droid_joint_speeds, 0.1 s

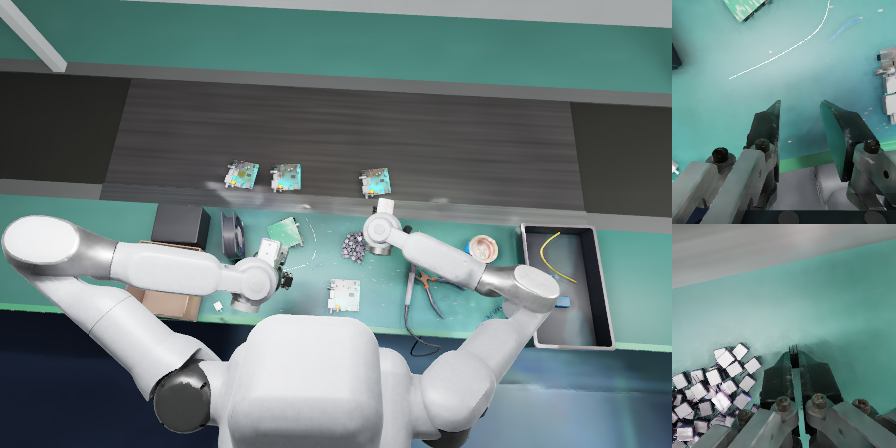R joints -7 48 -51 104 131 -18 75, 451 -132 10, 26 -3 -97, -10 -100 0, 8. L joints 128 42 -85 -144 -153 5 -66, 273 131 170, 25 -5 -97, -20 -98 0, 27. Camera 62 -25 1263, 32 2 -95, 6 -100 0

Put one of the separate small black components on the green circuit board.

[0.00, 0.01, 0.00, -0.01, -0.01, 0.00, -0.01, 1.00, 0.00, 0.00, 0.00, 0.00, 0.00, 0.00, 0.00, 0.69]
